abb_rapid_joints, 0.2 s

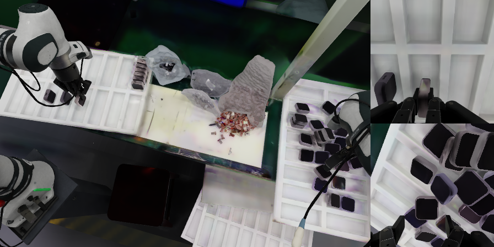R joints 0 43 -2 -82 -4 106 -60, 631 -419 97, -32 -8 -94, 83 -51 -24, 66. L joints -2 3 17 -155 -7 143 -7, 330 465 57, -22 -11 -97, 45 -89 0, 16. Camera 245 -95 853, 27 20 -94, 58 -81 0
T_ROB_R: MoveAbsJ [0.4,42.6,-1.9,-81.9,-4.2,105.7,-59.9], vmax, fine, tool0;
T_ROB_R: g_MoveTo 65.8;
T_ROB_L: MoveAbsJ [-2.1,3.1,16.5,-154.6,-6.5,143.3,-7.0], vmax, fine, tool0;
T_ROB_L: g_MoveTo 16.4;

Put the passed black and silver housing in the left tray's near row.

T_ROB_R: MoveAbsJ [0.1,42.6,-2.0,-85.6,-4.2,109.4,-59.9], vmax, fine, tool0;
T_ROB_R: g_MoveTo 65.6;
T_ROB_L: MoveAbsJ [-2.1,5.2,16.3,-154.3,-7.8,145.0,-6.0], vmax, fine, tool0;
T_ROB_L: g_MoveTo 0.3;
